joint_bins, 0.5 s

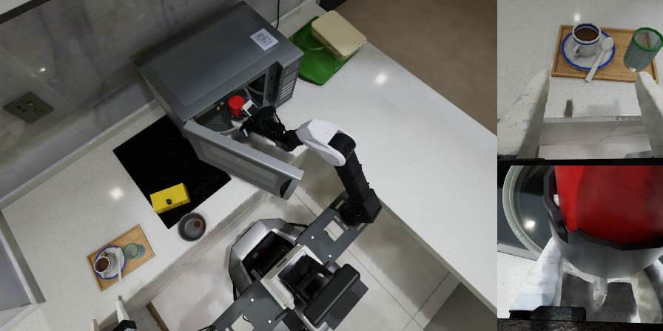R joints 9 133 -66 -45 0 1, 562 -230 117, 92 15 -37, 16 -99 -1, 52. L joints 42 104 -21 -49 -43 20, 304 474 153, 92 -7 -37, -8 -100 1, 69. Camera 164 69 926, 26 -23 -94, -66 -75 0

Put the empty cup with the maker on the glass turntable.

125 151 91 142 131 126 30 128 128 128 128 128 128 176
